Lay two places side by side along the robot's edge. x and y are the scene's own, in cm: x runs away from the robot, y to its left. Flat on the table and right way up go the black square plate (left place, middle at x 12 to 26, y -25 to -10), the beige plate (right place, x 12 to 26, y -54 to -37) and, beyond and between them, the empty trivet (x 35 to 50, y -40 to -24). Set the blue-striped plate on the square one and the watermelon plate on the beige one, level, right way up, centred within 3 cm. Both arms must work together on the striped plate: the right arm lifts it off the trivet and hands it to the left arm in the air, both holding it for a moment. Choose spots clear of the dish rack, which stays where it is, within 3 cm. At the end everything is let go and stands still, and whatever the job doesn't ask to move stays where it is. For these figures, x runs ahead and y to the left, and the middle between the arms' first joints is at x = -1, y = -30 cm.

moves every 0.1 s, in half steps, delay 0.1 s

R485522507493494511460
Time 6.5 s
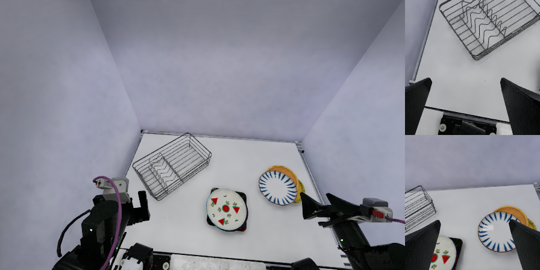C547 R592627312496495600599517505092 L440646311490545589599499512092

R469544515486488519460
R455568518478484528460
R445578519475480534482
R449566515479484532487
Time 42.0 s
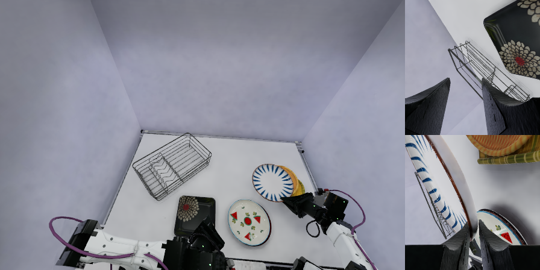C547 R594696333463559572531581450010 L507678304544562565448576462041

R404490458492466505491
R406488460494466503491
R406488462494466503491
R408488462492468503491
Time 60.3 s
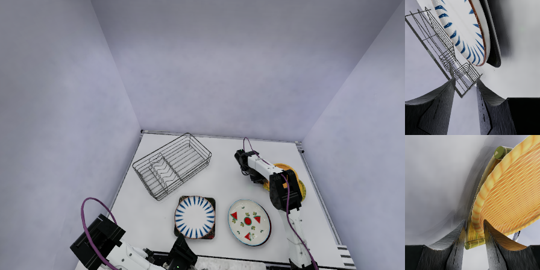C547 R594721368571569511570429495023 L481702294528558576460579454027

R510480499 L500482504
R506482501 L500482504
R502490500500498498493 L500484502
R500504498496498496493 L500488502
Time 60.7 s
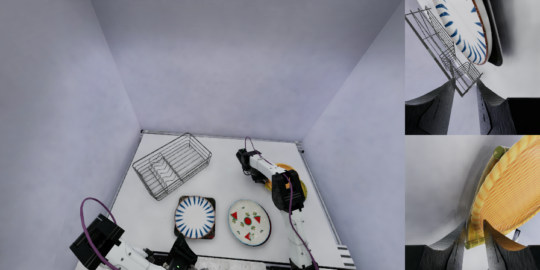C547 R595719368571570512571429493022 L481700294528559576461579453027

R500510496496498496479 L498494502
R500510496496498496480
R500510496496498496481
R500510496496498496481
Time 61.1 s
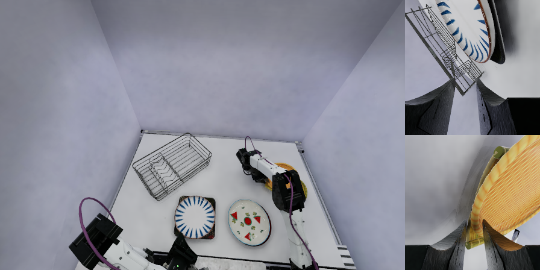C547 R595719368571570512571429494020 L480699295527559577461579453027

R500510496
R500510496
R500510496
R500510496
R500508496
R502508496
R504508496
R504508498
R502508498
R502508498
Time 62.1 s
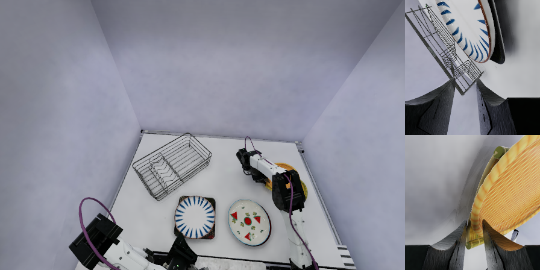C547 R596719368572569512570428495020 L480699295527559577461579453027

R500506498
hold
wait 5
R498502498500502502514
hold
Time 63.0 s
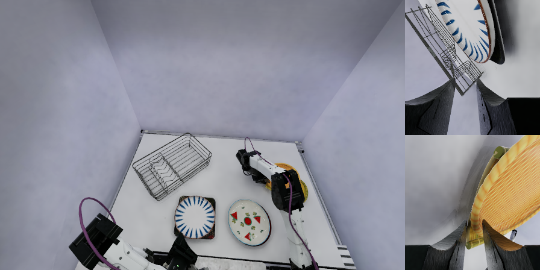C547 R596719368572568512569428495020 L481699295527559576461579453027

hold
R498498500500500502490
R496498502502500502489
R496498504502500502491
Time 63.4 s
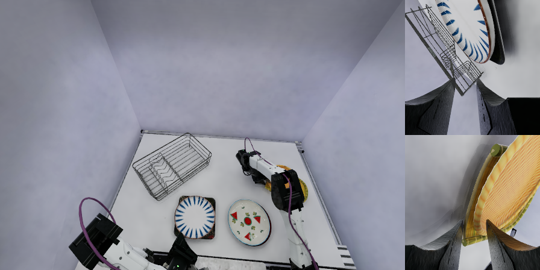C547 R596720367572568511569428496023 L481699295527559576461579453027

R498498504
R498496504
R500496504
R500496504502500500504
R500496504
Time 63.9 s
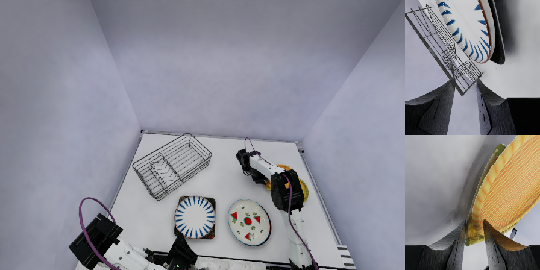C547 R596720367572569511569428496023 L481699295527558576461579453027

R500498504
R500498504
R498496504
R498496504
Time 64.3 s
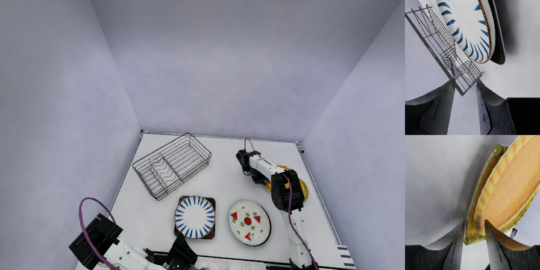C547 R596720367572569511569428496026 L481699295527558577461579453027

R498496504502500500505
R498496502502500500505
R494492501502500500505
R488486499
R482480498
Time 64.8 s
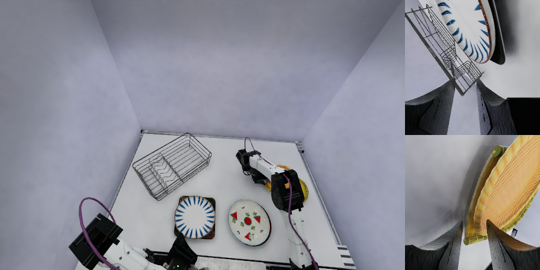C547 R596719368572569511569428496032 L481699295527558577461579453027

R475476494
R475478490
R479482488
R487488489
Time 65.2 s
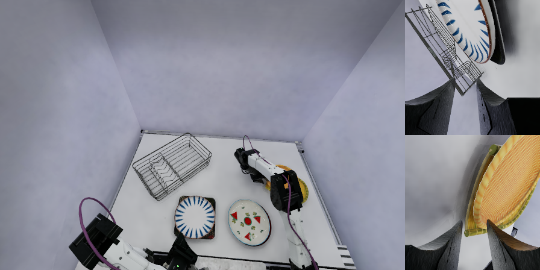C547 R593716368572569513570428495032 L481699295527558577461579453027

R493494491
R497498492
R497500492
R495500494
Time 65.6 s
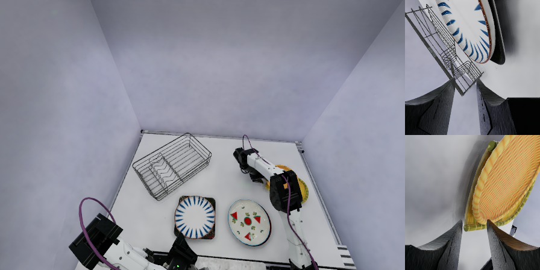C547 R592715368572568512569428495032 L481699295527558577461579453027

R495500494
R496500496
R496502496
hold
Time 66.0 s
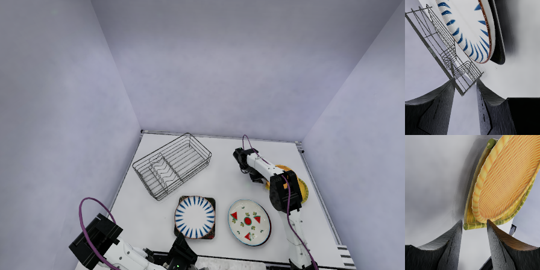C547 R592715367572568512569428495032 L481699295527558577461579453027

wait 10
R516514501500502500500
R530528501
R536530503500504498500
R536528503
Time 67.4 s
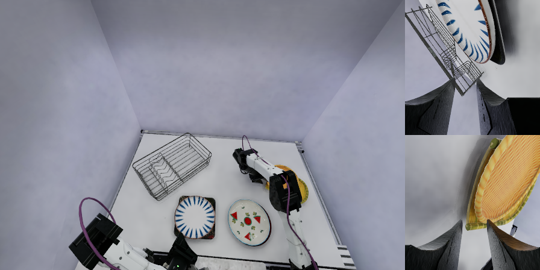C547 R593718367572568511569428495032 L481699295527558577461579453027

R535518509
R529516507502498498500
R522512504502496498495
R516508505502496498495
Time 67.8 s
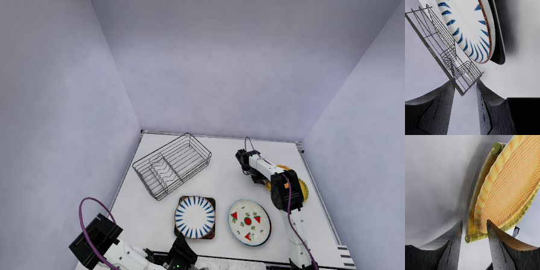C547 R596721367572568510569428494031 L481699295527558577461579453027

R513498507
R511496507
R509496507
R509496507
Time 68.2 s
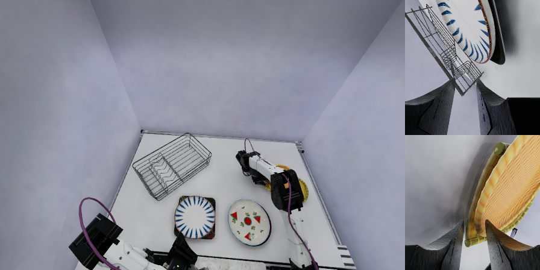C547 R597721367573568510568427496028 L481699295527558577461579453027

R507494505504500500492
R504492504504500500493
R502492504502502502494
R500490502
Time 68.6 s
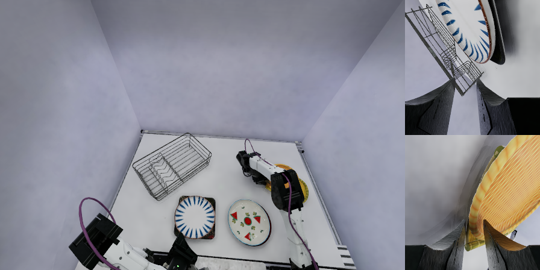C547 R597722367573567511568426496023 L481699295527558577461579453027

R500492502
R500492502
R498490504502500502490
R495490507502500502490
R485490507502500502491
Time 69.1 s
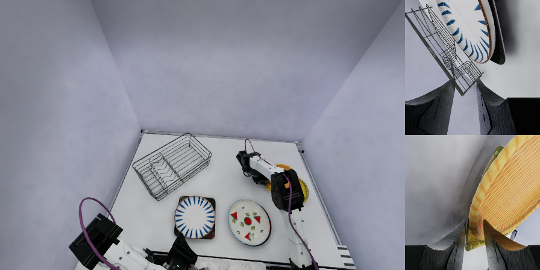C547 R598721367573567511568427495022 L481699295527558577461579453027

R476490506
R474494504500498502490
R472502501
R472510497
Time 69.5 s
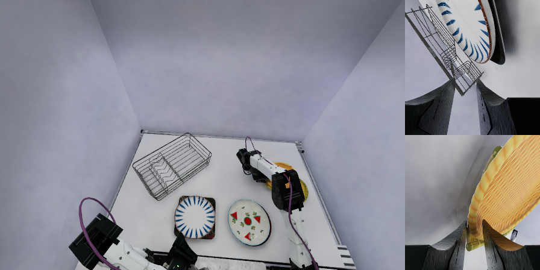C547 R597719369573567512568427493020 L481699295527558577461579453027

R466512497494498503490
R463514495494498503504
R463520493492498501500
R471528491492498501500
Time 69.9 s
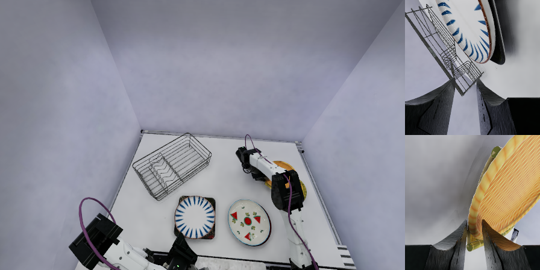C547 R595716370572568514570429491019 L481699295527558577461579453027

R477532488490498499500
R483532487490498499500
R483532489490498499500
R483532489490498499500
R483532489490498499500
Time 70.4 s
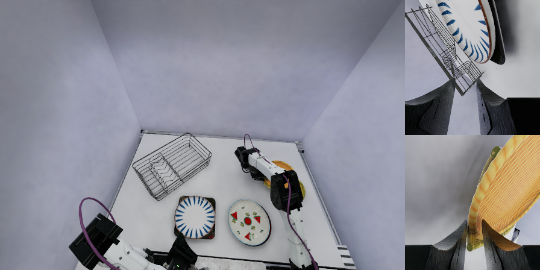C547 R594716370572568513570429492019 L481699295527558577461579453027

R485530489492498499500
R487522491
R492514497
R496506500
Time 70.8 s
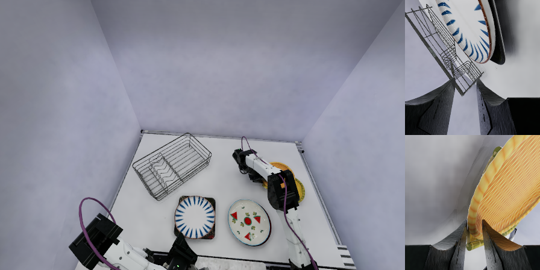C547 R592719369573568511568427497019 L481699295527558577461579453027

R498504500
R498504500
hold
hold
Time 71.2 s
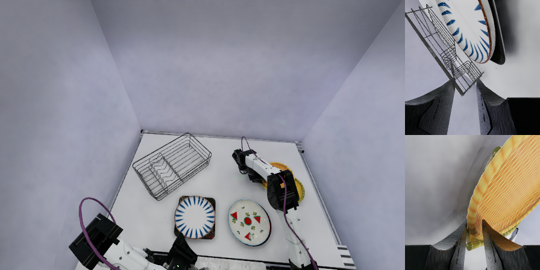C547 R592720369572568511569428496019 L481699295527558577461579453027

R500502500500500500514
hold
R504498500
R508494499497498494489
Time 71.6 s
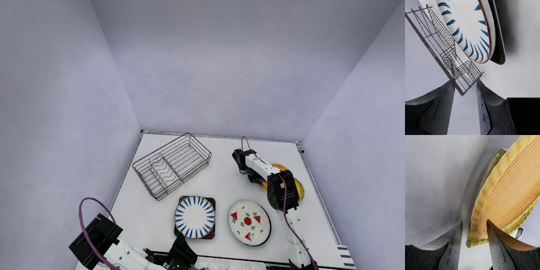C547 R590721369570570511571430494032 L481699295527558577461579453027

R510494499497498494488
R510494499497498494491
R508494499497498494500
R508494499
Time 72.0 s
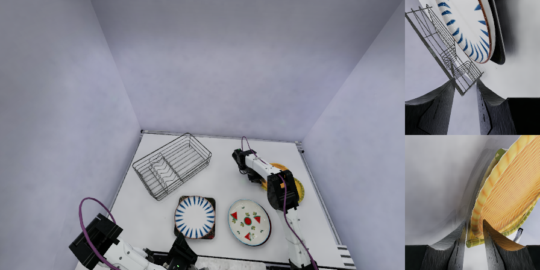C547 R591721369571570511571429494021 L481699295527558577461579453027

R508496499
R508496499
R508496499
R506496499
R506494499
R504496500
R502494500500500498507
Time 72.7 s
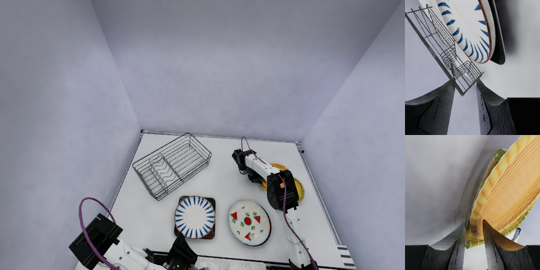C547 R591721369571569511570429495021 L481699295527558577461579453027

R500494500502500498507
R496490500502500500506
R488488501
R484484499
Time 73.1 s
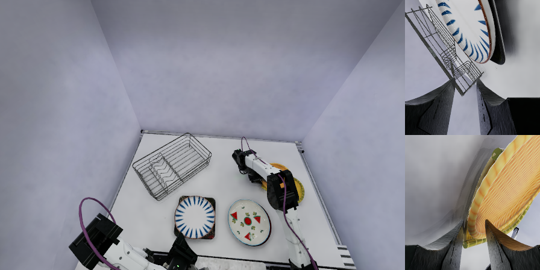C547 R592720369572568511569428496028 L481699295527558577461579453027

R480478500
R480480502
R482484504504502504500
R486490505506504503500
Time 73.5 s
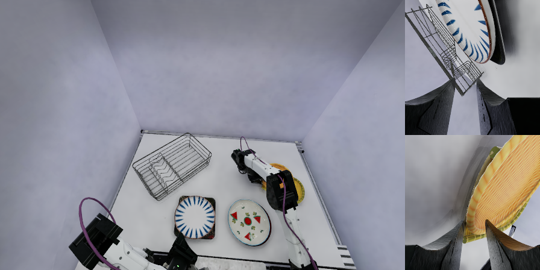C547 R590718368573568510568427498028 L481699295527558577461579453027

R488492505506504503500
R489496507508504503500
R488498505506502503500
R488498505506502503500
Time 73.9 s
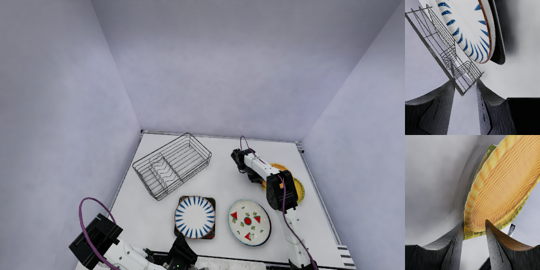C547 R590717368573568510568427497028 L481699295527558577461579453027

R490500505504502504500
R494500505
hold
R500504498
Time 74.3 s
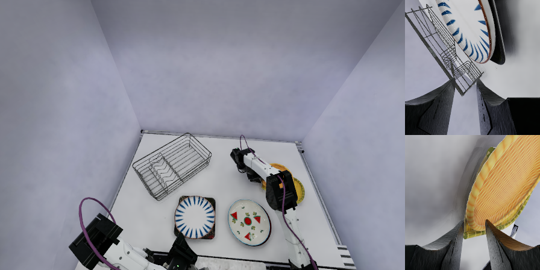C547 R589717369572568512569428495028 L481699295527558577461579453027

R500504496
R500504496
R500504498
R500504498
R500504498
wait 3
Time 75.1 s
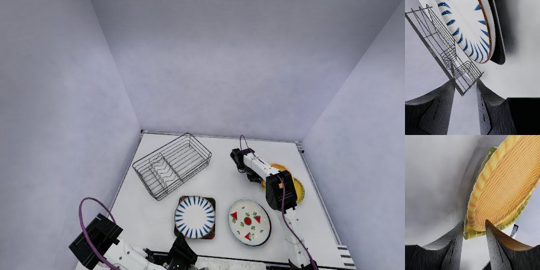C547 R589717369572568511569428495028 L481699295527558577461579453027

R500504502
R502508504
R503512506500500500494
R503512506500498500494
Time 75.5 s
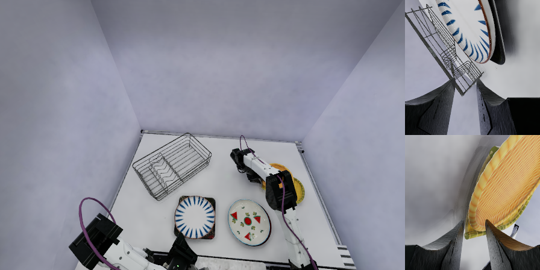C547 R589718368572568511569428496027 L481699295527558577461579453027

R501510508502498500490
R499504508502498502493
R499504508502498502495
R499504506
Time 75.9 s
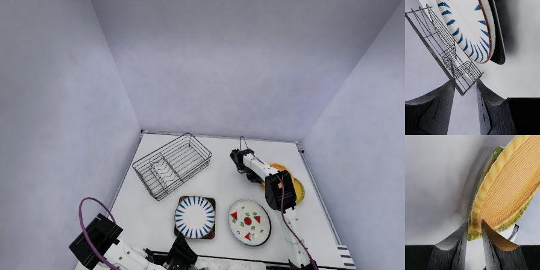C547 R589719368572568510569428496017 L481699295527558577461579453027

R499504508
R499504506
R499502506502500500484
R500502504502500500484
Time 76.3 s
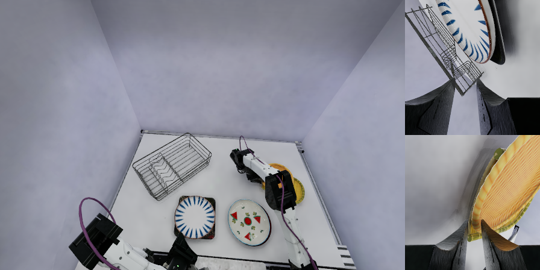C547 R589719369572568511569428497011 L481699295527558577461579453027

R500502502502500500490
R498502502502500500490
R500502502502500500490
R500502500
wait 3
R517470488493496489490
R532440477482492478490
R528416479484492477490
R525394484488492481490
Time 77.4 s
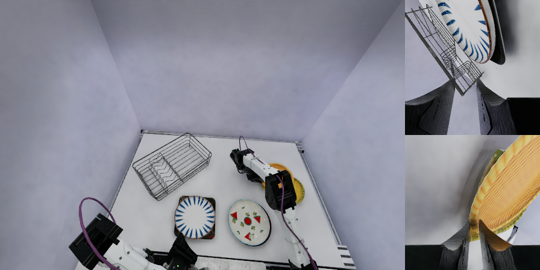C547 R589718368573568510568427499011 L481699295527558577461579453027

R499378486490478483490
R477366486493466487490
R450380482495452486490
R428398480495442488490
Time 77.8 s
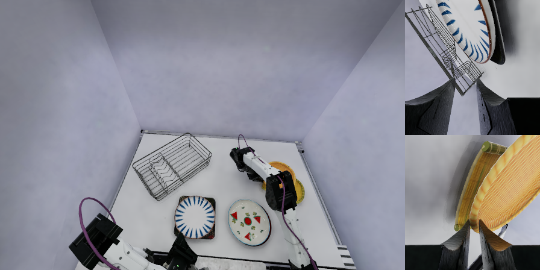C547 R586710367572568514567426508011 L481699295527558577461579453027

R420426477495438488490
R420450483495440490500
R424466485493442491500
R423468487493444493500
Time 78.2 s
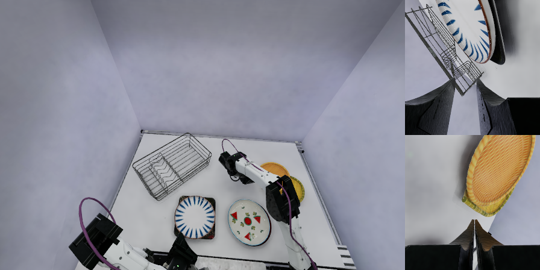C547 R572706362567568531560426531000 L481699295527558577461579453027

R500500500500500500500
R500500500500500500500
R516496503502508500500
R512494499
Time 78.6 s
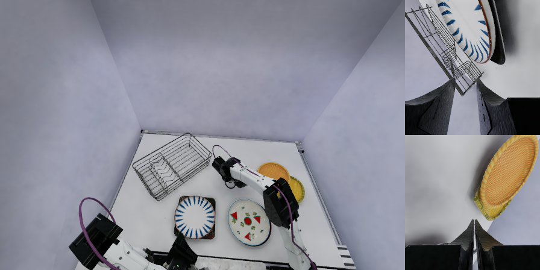C547 R569707362564568535558427535000 L481699295527558577461579453027

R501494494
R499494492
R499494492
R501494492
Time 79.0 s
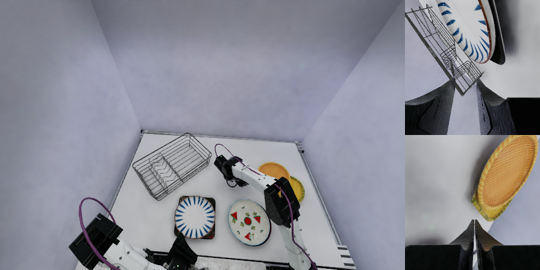C547 R569707362564568536559427534000 L481699295527558577461579453027

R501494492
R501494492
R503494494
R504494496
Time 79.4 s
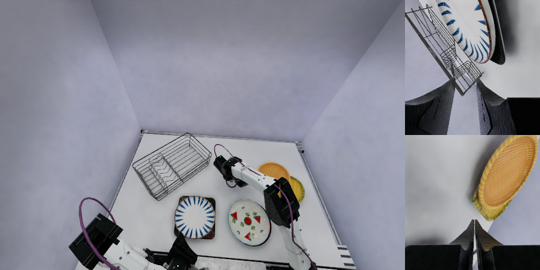C547 R568707362564568536558427535000 L481699295527558577461579453027

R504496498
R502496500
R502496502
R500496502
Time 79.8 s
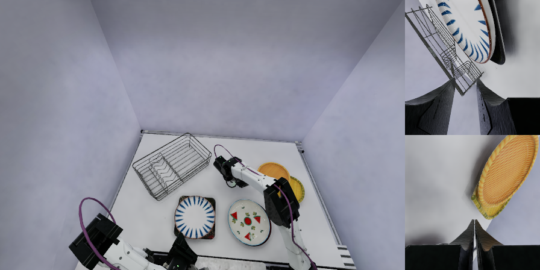C547 R569707361565568535557427536000 L481699295527558577461579453027

R500496502
R500496502
R500498502
hold
R523504514502512496530
R546510524503524492530
R559520533505532490526
R567532534505536490500
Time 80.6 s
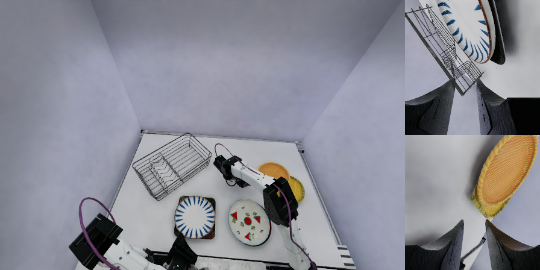C547 R571708364567567532559426531030 L481699295527558577461579453027

R567536530505536490500
R559534529505534493500
R538520521506522495500
R533518515506512497500
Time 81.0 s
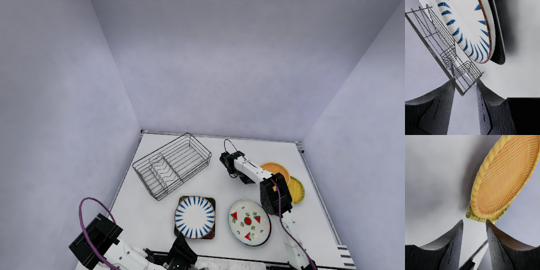C547 R580714368574565521562424519030 L481699295527558577461579453027

R531518511506506497500
R525516510
R525518510
R529516511
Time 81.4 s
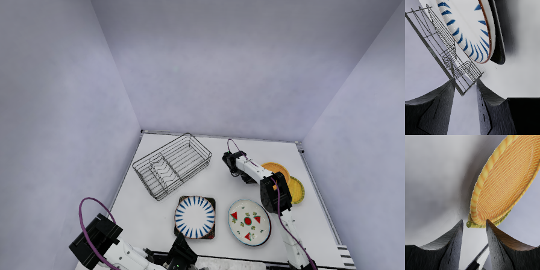C547 R582716369574564520562423516030 L481699295527558577461579453027

R529514509
R527508512502498498495
R525502512502498498495
R523498512
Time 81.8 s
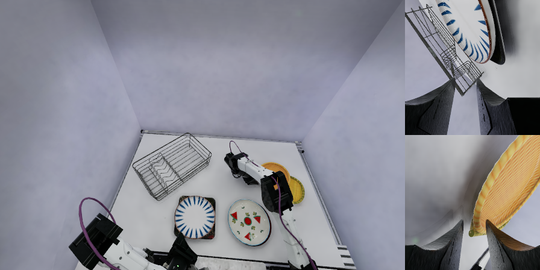C547 R585720369575564519562423516026 L481699295527558577461579453027

R519496508502498498495
R515492509502498498495
R511488509
R511488509
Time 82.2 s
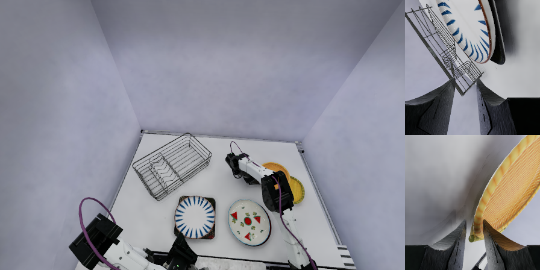C547 R586721369575564518562423516021 L481699295527558577461579453027

R511488507
R511488507
R505490506502498500494
R496490502500496502494
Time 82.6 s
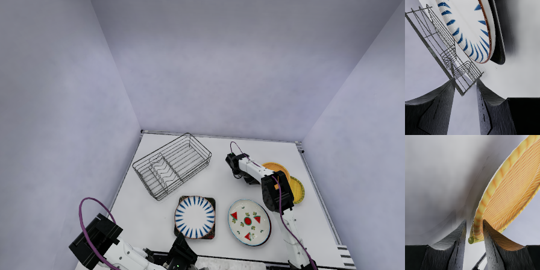C547 R587721369575563519561423517020 L481699295527558577461579453027

R488490501
R488492501500498504485
R490494499500498504485
R492496499501500506490
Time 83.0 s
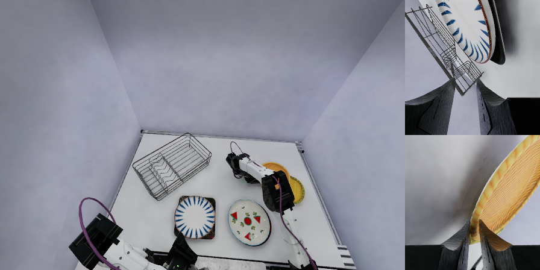C547 R588720370576562519560422518011 L481699295527558577461579453027

R490496499501500506490
R490496499501500506490
R490496499501500506490
R490498499501500506490
R492498499501500506490
R492498499
R494500499
R496502498
